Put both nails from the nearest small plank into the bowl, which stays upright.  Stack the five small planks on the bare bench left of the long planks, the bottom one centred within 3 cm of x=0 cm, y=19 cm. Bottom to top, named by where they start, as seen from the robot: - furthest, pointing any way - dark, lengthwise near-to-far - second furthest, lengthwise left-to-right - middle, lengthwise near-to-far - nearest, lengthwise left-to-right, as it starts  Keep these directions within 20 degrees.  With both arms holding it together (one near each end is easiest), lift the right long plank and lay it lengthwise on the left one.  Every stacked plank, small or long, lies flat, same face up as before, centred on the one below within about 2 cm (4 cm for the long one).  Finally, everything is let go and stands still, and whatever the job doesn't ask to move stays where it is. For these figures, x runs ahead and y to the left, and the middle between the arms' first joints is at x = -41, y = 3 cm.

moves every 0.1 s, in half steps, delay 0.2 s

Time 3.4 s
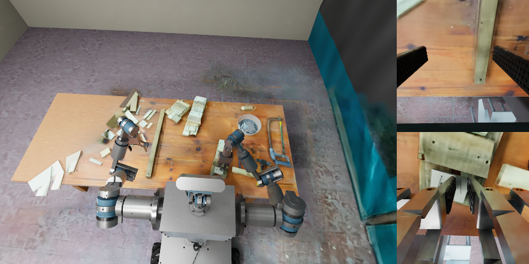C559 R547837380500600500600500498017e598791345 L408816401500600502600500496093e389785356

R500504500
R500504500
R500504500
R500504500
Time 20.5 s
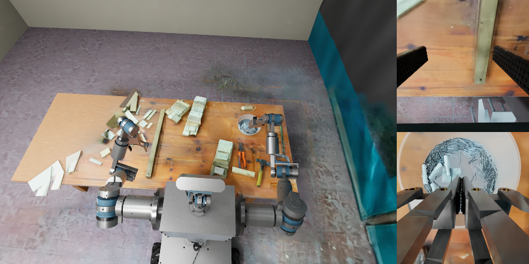C559 R604837464500591541600501499001e614779354 L408816401500600502600500496093e389785356

R500510500500500498515
R500502500500500498515
R498500500500500500513
hold
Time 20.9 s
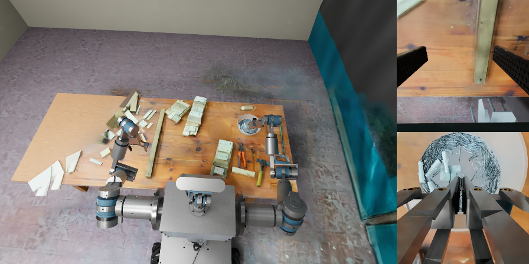C559 R604840464500591541600500499003e614780353 L408816401500600502600500496093e389785356

hold
hold
hold
R500478500500500500515
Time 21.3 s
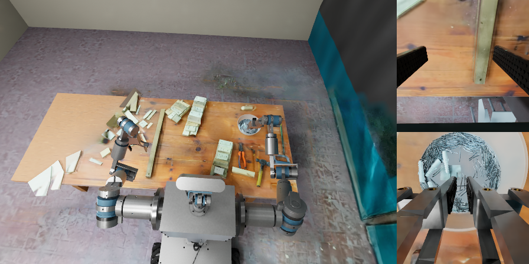C559 R604840464501591541600500499015e614780353 L408816401500600502600500496093e389785356

R500456500500500500515
R500428494500500500537
R499412484500500500529e493482514
R500444492500500500518e490490509
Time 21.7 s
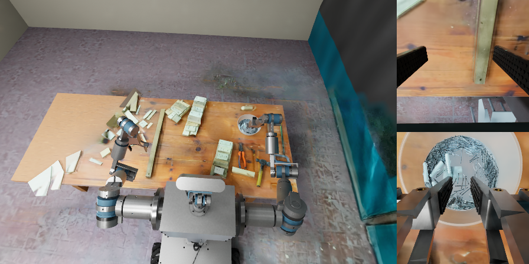C559 R603835463500592540600500499033e614778354 L408816401500600502600500496093e389785356

R502488498
hold
hold
hold
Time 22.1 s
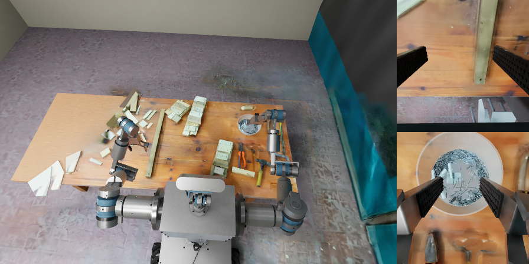C559 R604824462501591541600500498056e613776356 L408816401500600502600500496093e389785356

hold
L506502504500502498500e502500500
L529508514500510496500e508498506
L558514529499522490500e519496511
L588518541501532486500e529494516
L615522550501538482500e537492520
L637522554503544478500e545488523
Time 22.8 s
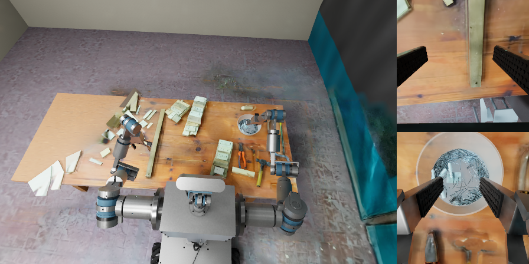C559 R604824462501591541600500498056e613776356 L416818405506600501599495485093e391785358

L655522555505550476500e551484525
L671524554509552475500e556480527
L681522550511554473500e562478527
L687518542513554473500e564474526
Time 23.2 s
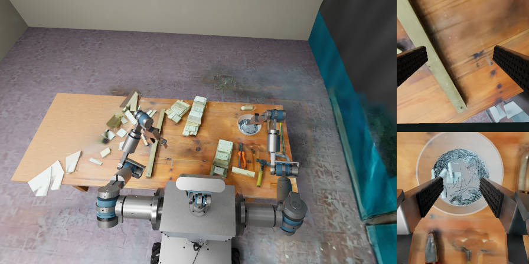C559 R604824462501591541600500498056e613776356 L447824417522598499585480451093e401782363

L686514536517552475500e566470526
L680514530519550477500e565468522
L672514526519546479500e565464520
L660510523521542481500e563464516
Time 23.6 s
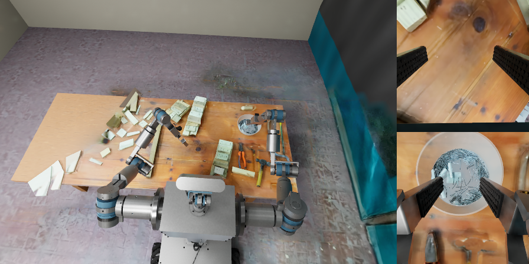C559 R604824462501591541600500498056e613776356 L486828426539592497553474419093e414776368

L645508520523538483500e559466513
L627508517523532485500e553468509
L607508514523528489500e546470505
L585506513522522493500e540472504
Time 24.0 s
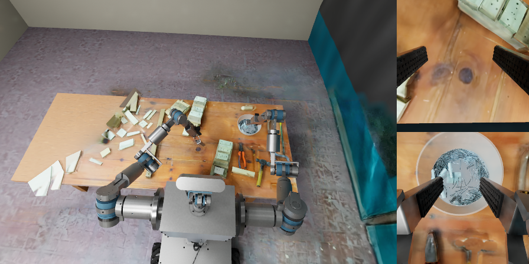C559 R604824462501591541600500498056e613776356 L518831430551586497522484404093e427769372

L567504512516518493500e534476502
L547502509512512495500e526480503
L526500505508506498500e512490501
L510500501e504498500
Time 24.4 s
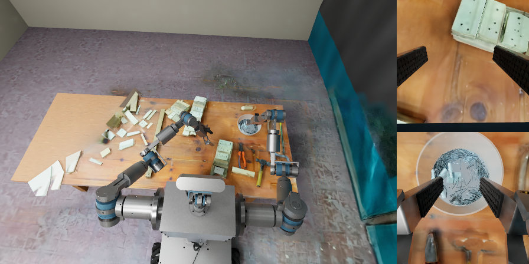C559 R604824462501591541600500498056e613776356 L534833433555583501506497400093e435764373

hold
hold
hold
hold
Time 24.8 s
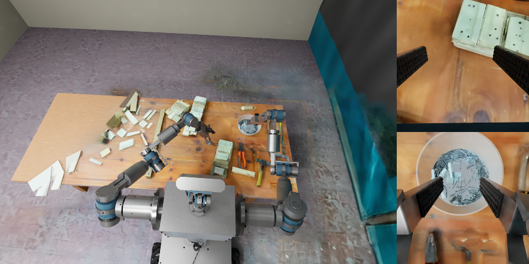C559 R604824462501591541600500498056e613776356 L537833433556583501504499400093e436763373

L502512502500500500482
L504524502500498500482
L506528500500498500488
L506526500e496490506
L504516498e493486510
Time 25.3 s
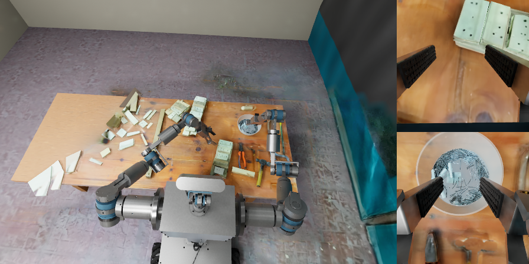C559 R604824462501591541600500498056e613776356 L537835434556583502504500400074e437763372

L508510498
L512512499
L516508497
L516502495
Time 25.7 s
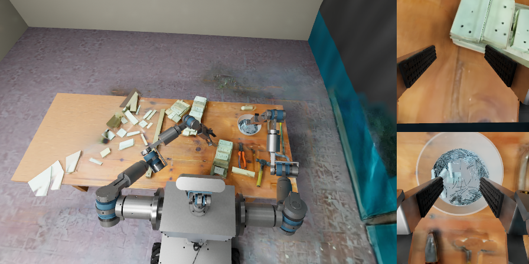C559 R604824462501591541600500498056e613776356 L539840433556583502505499400073e437762373

L516500495e504480508
L516500497e506476508
L514500499
L516500497
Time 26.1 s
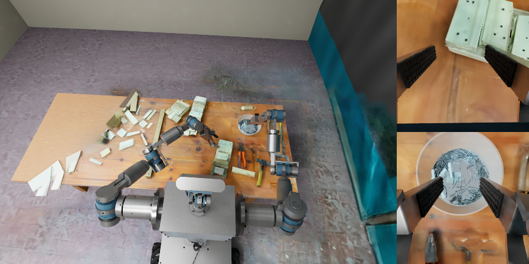C559 R604824462501591541600500498056e613776356 L543840432556583502504499400073e439759373

L518500495
L516500495
L516500495
L516500497
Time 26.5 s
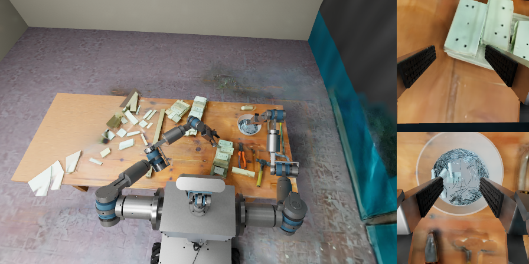C559 R604824462501591541600500498056e613776356 L546840431556583502505499400074e442757373

L516500497
L518500495
L506496498
L492492500
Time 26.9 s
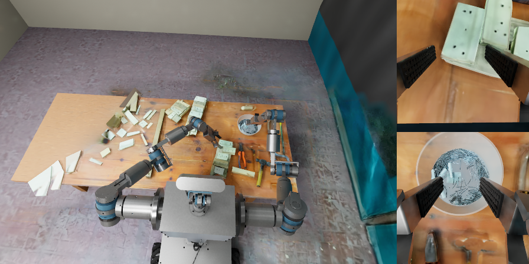C559 R604824462501591541600500498056e613776356 L549841431556583502505499400074e445755373

L494496498500500500460
L496502500500500500460
L500500500500500500460
L500500500498500500460
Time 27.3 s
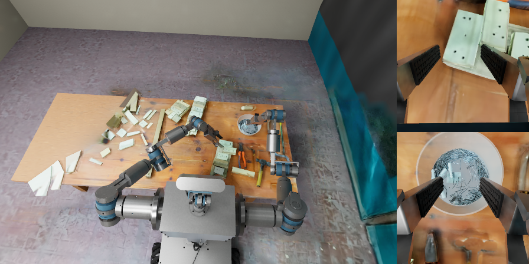C559 R604824462501591541600500498056e613776356 L550838431557582502505500400062e444755373

L500500500498500500460
L500500500500498500460
L500488500
L498478500
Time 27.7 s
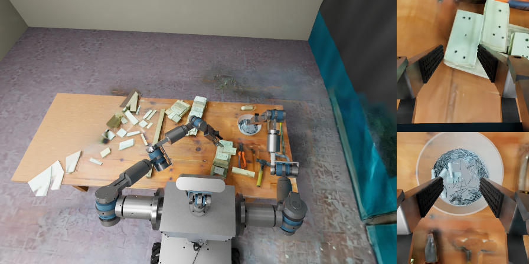C559 R604824462501591541600500498056e613776356 L550838431557582502505499400052e445754373

L500446500
L500420500
L500448502
L500484502
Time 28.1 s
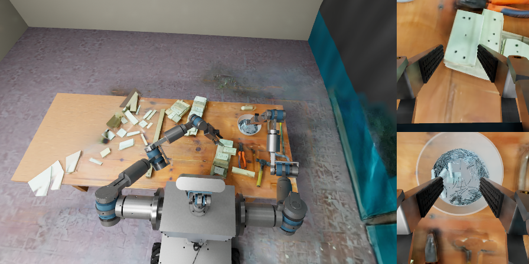C559 R604824462501591541600500498056e613776356 L549831430557582502505499400052e443754374

hold
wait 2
L500500498e500500500
L494504492498500498490e492510498
L487508485494502496490e480526497
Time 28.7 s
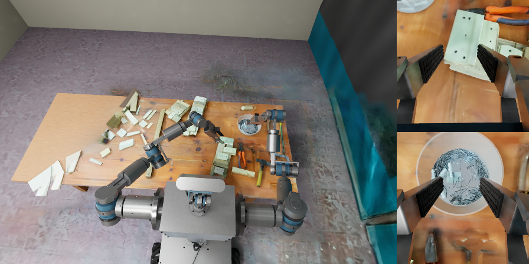C559 R604824462501591541600500498056e613776356 L549826431557582503505500400052e441752375

L477514477492502494490e470540496
L468514474492500492490e456556492
L454518471492500492490e443566487
L444520469492498492490e437572480
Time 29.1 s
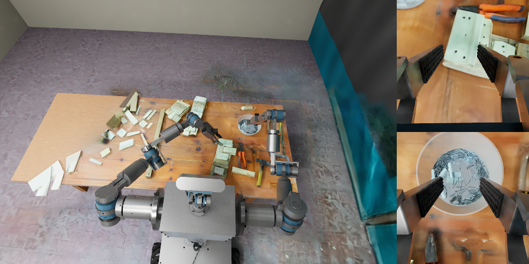C559 R604824462501591541600500498056e613776356 L546828427559581498503495400052e436758375

L430520470492498492490e430576472
L416520471494496492490e426578462
L402520469496494494490e419578454
L390520468498494498490e417572447
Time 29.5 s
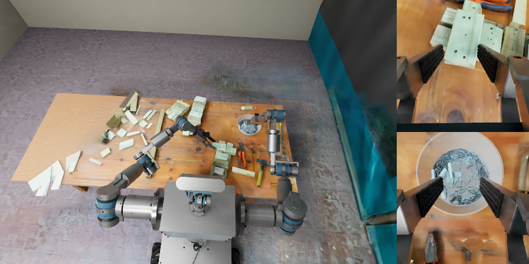C559 R604824462501591541600500498056e613776356 L534831421564576494504489401052e423773370

L382520469500494500490e419566440
L376518467502492502490e418560434
L374516461504492504490e418552430
L376514459504494508490e422542430
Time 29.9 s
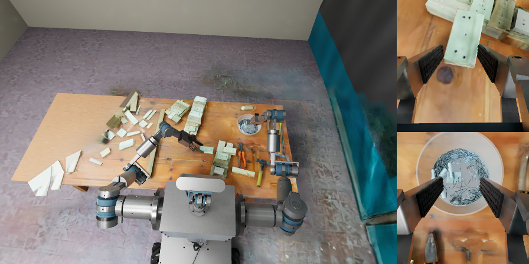C559 R604824462501591541600500498056e613776356 L510834414566575497508489401052e406788358

L379512457505494510490e430532432
L389508458507494510490e434524434
L400504460507494510490e440518439
L414502463507496510490e451510449
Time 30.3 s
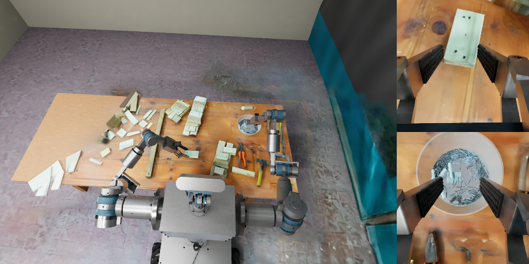C559 R604824462501591541600500498056e613776356 L485836406562578503513494401053e390796345

L432500468504498508490e462506458
L451500475502498506490e472502470
L473500483e483502483
L490500495e494500494
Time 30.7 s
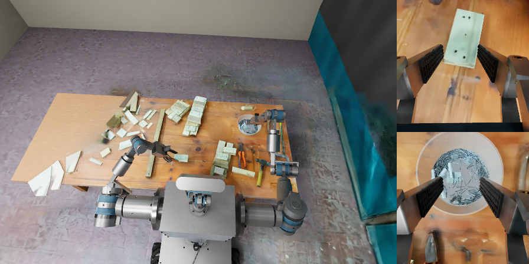C559 R604824462501591541600500498056e613776356 L468836399557582508516499401053e381798335

hold
hold
hold
hold
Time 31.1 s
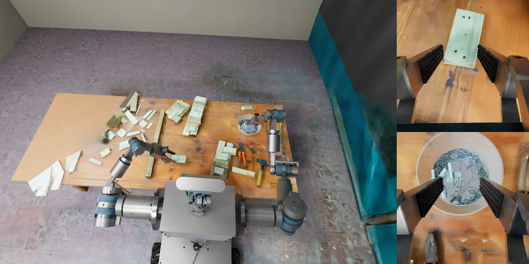C559 R604824462501591541600500498056e613776356 L466836398556582509517499401053e379798333

L500512498
L500524498
L500528500500502502490
L500528500
L500520500
L500512498
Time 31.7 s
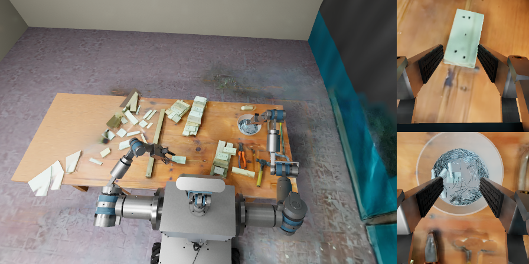C559 R604824462501591541600500498056e613776356 L465840398556583509516499401053e379799331

L500508500
L500508500
L502508500
L502504500500500498514
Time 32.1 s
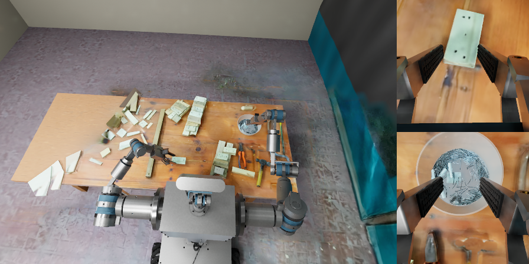C559 R604824462501591541600500498056e613776356 L465843398555583509516499401053e379800330

L500500500500500498513
L500500500500500500512
hold
hold
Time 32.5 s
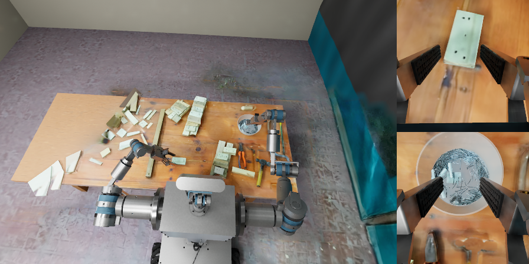C559 R604824462501591541600500498056e613776356 L465844398556583508516499401062e379800329

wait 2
L500488500
L500476500
L500452500500500500511
L500432500500500500511
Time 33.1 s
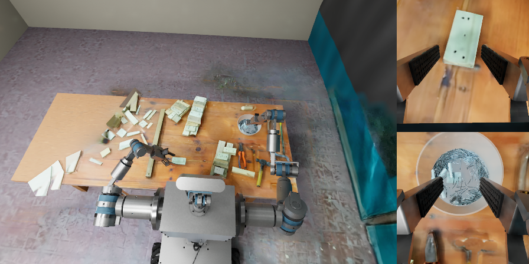C559 R604824462501591541600500498056e613776356 L465843397556583508516499401063e379800330

L500456500502500500507
L500488502
hold
hold
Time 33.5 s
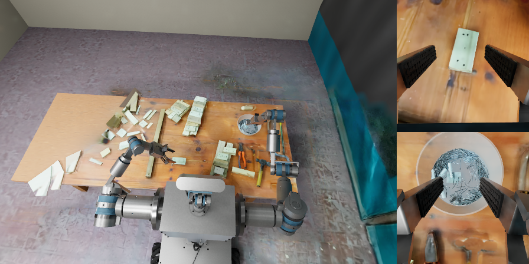C559 R604824462501591541600500498056e613776356 L466832398556582509516500401073e379798334

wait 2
L508502500498502500500e506500508
L532506502496504500500e523500521
L560512507494508500500e542498538
L591514507492514500500e565494554
L614510504492518500500e584486567
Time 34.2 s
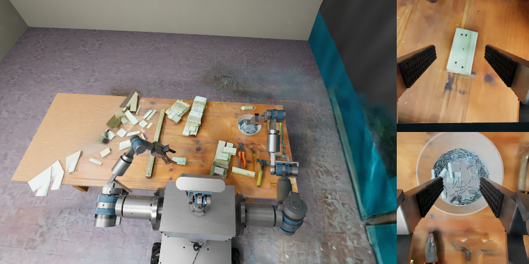C559 R604824462501591541600500498056e613776356 L470835398556583506514497401073e383797337

L630506499492522504500e600474574
L636502494495524510500e613460580
L634496490499526514500e617446578
L624490489505528518500e618434569
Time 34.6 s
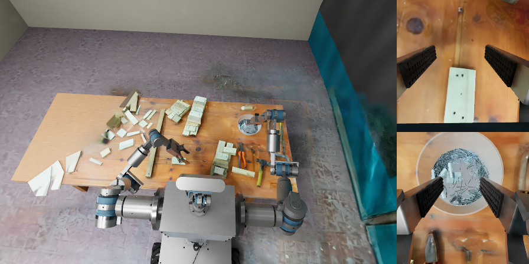C559 R604824462501591541600500498056e613776356 L494838398553584493501491400073e401793351

L608488490509528522500e616424560
L590484493511524523500e609420548
L568482500515520523500e596422535
L550482505515518519500e577432524
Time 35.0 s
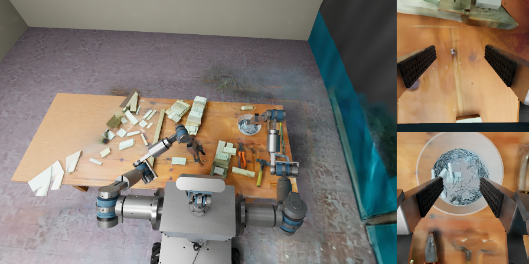C559 R604824462501591541600500498056e613776356 L518837395538592486482492402073e424780365

L535484508513512515500e559446513
L518488505509506510500e534468506
L506494502e512488503
hold
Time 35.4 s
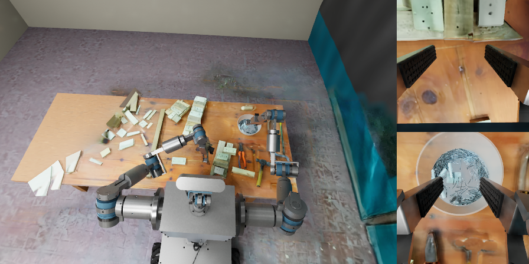C559 R604824462501591541600500498056e613776356 L527834396524597491472499404073e439768369

hold
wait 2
L502512502
L504524502498498500500
L502528500
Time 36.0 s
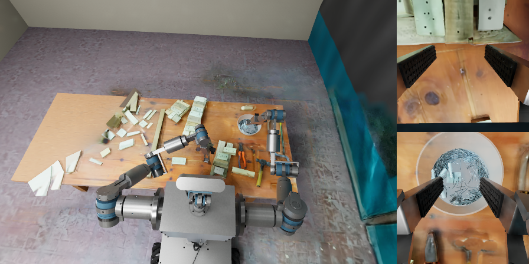C559 R604824462501591541600500498056e613776356 L528834396524597492471499404073e441767369

L502528500500496500500
L502522500
L508514498
L512514497
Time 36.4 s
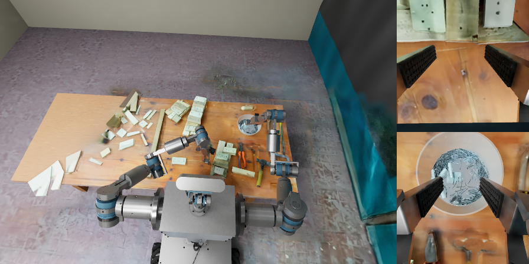C559 R604824462501591541600500498056e613776356 L529839396524597493474499404073e441768369

L514508497
L516502495
L516500495
L514500497
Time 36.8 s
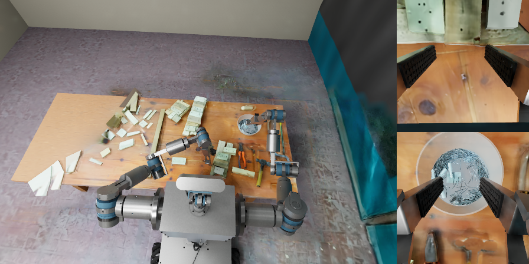C559 R604824462501591541600500498056e613776356 L530841396523597493474499403073e442768368

L514500497
L516500495
L516500495
L514500497
